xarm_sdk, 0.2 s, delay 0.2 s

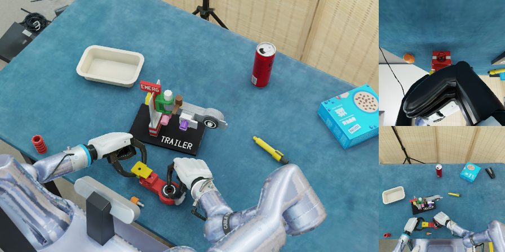R 288 31 35, -54 54 -64, 74 67 -6, 20, tips -22 95 110, -42 111 137, -31 76 72, -48 78 65, -63 79 55. L 287 129 50, 2 -87 -49, 100 2 0, 36, tips 10 92 118, 31 121 140, 28 79 84, 44 75 72, 59 76 62. Camera -125 -304 1135, 46 31 -83, 55 -83 0
right.set_servo_cartesian([287.8, 31.3, 35.4, -174.7, -49.8, 128.1])
right.set_gripper_position(158)
right.move_thumb(-21.8, 95.1, 110.5)
right.move_index(-42.0, 110.6, 136.8)
right.move_middle(-30.6, 76.4, 72.3)
right.move_ring(-47.6, 78.0, 65.1)
right.move_little(-62.7, 79.3, 54.7)
left.set_servo_cartesian([286.6, 129.2, 50.2, -179.7, 60.3, 91.5])
left.set_gripper_position(290)
left.move_thumb(10.3, 92.3, 117.6)
left.move_index(30.8, 120.6, 140.3)
left.move_middle(28.5, 79.1, 83.7)
left.move_ring(43.7, 74.6, 72.4)
left.move_little(58.9, 76.0, 61.9)

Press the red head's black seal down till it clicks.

right.set_servo_cartesian([285.9, 29.4, 32.5, -173.7, -49.6, 127.6])
right.set_gripper_position(141)
right.move_thumb(-21.8, 95.0, 110.6)
left.set_servo_cartesian([285.9, 122.4, 47.6, -181.9, 60.8, 90.1])
left.set_gripper_position(0)
left.move_thumb(10.4, 92.2, 117.9)
left.move_index(30.8, 120.4, 140.2)
left.move_little(58.8, 76.0, 61.9)
